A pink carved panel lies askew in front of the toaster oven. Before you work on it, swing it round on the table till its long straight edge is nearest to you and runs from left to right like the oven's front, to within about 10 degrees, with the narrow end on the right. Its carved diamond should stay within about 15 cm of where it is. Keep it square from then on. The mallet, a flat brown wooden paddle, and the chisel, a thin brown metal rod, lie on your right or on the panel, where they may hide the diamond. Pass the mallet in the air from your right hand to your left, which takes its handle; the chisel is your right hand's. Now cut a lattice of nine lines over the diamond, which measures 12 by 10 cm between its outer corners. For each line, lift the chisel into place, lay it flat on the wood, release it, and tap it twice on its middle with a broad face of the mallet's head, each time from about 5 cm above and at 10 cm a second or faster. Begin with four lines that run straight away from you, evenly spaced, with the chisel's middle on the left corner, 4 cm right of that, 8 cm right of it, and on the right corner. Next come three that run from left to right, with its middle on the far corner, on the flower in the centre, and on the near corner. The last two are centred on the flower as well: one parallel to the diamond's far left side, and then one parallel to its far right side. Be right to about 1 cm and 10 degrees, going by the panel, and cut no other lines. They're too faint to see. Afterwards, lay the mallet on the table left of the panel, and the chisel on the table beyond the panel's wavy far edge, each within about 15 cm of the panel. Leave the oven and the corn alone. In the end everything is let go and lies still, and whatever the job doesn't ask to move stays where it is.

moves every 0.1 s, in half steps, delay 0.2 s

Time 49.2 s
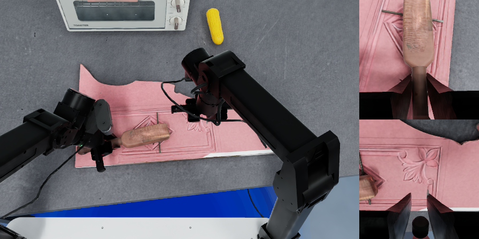C568 R531693331501600499600499509023 L476704319553584511526496404021

L498422509
L498510503500498507490
L498594503498500513490
L495592504499498512490
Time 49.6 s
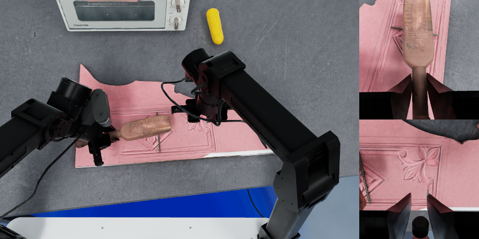C568 R531693331501600499600500509023 L477693320554583513526498403021

L496536512504498505490
L501468518507498500490
L500440513
R472508497 L461434506
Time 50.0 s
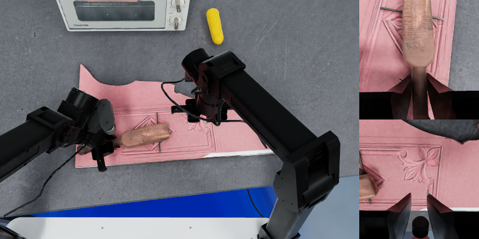C568 R531693331500600499600500509023 L476705319549587510526496404021

R443514493 L421446499
R396528490 L368476490
R367538488 L346490483
R380536488 L373500483501506498490
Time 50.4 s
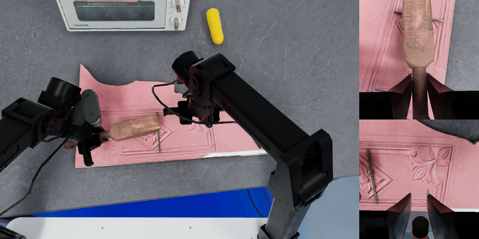C568 R521695329500600499599500511023 L463694320549586513529498404021

R410528491 L415500484501508498490
R458512499500506497500 L467496491502510497490
R489506502500506497500 L491496496502506497490
R504504501 L504496498501504496490
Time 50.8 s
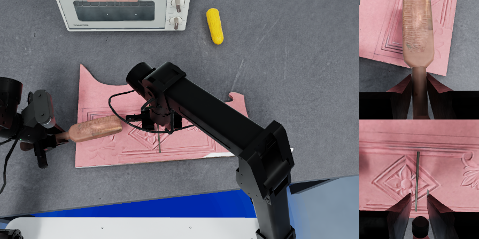C568 R502701327499600500599501511023 L444694317548587512529498404021

R504504501 L503496500
R504504501 L503496500
R504504501 L503496500
R504504501 L502496501
